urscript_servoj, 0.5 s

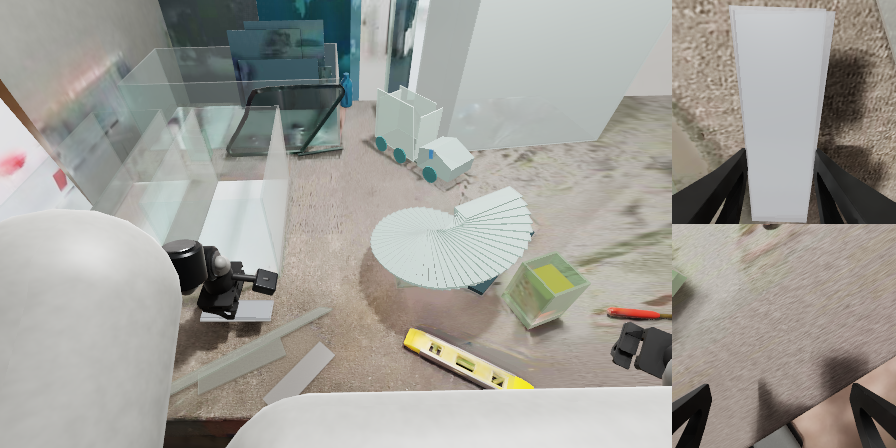R joints 37 16 57 -141 58 89 20, 270 -439 98, 35 -23 -91, -54 -84 0, 89. L joints -16 62 -39 -109 -29 27 -64, 435 287 27, 0 -1 -100, -100 2 0, 42. Torso joints 703. Base. Camera 65 58 650, 70 1 -71, -1 -100 -2
servoj([0.6432, 0.2713, 0.9999, -2.4589, 1.0101, 1.5620, 0.3405]) # right
rq_move(2) # right
servoj([-0.2721, 1.0778, -0.6884, -1.8998, -0.5022, 0.4658, -1.1217]) # left
rq_move(136) # left
set_torso([0.703])
set_base([0.000, 0.000, 0.0000])

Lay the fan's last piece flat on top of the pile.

servoj([-0.2722, 1.0777, -0.6884, -1.8999, -0.4997, 0.4658, -1.1217]) # left
rq_move(100) # left
set_base([0.000, 0.000, 0.0002])
